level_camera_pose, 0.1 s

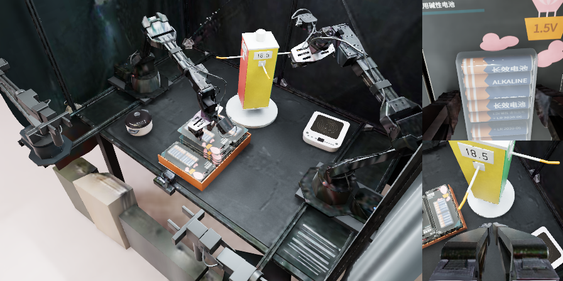R 284 607 921, -28 80 53, 89 1 45, 0. L -25 864 851, -3 100 4, -63 1 -78, 50. Camera 963, 0 73 69, 100 0 0
R571652480472580553589501545000 L494716463497600504437501422050

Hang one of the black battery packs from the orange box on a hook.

L494705463508600500440505420036
